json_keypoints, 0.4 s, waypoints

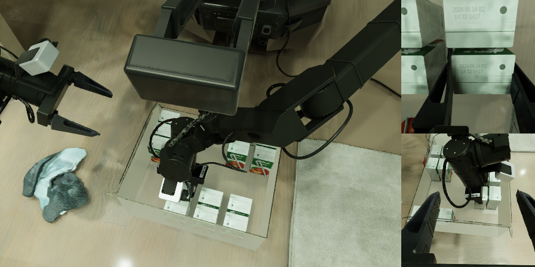R 288 -204 321, -2 91 -41, 100 3 0, 80. L 311 -59 74, 33 -1 -94, -5 -100 -1, 50. Camera 556 42 768, -50 -11 -86, -21 98 0
{"right": {"points": [290.6, -313.9, 369.7, 238.0, -205.6, 320.7, 337.6, -202.9, 321.0]}, "left": {"points": [271.0, -57.6, 187.4, 308.9, -93.9, 73.9, 312.4, -23.6, 74.4]}}

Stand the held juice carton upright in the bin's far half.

{"right": {"points": [290.6, -313.9, 369.6, 238.0, -205.6, 320.7, 337.5, -202.9, 321.0]}, "left": {"points": [271.0, -55.6, 186.3, 310.0, -99.5, 73.2, 314.0, -14.2, 73.7]}}
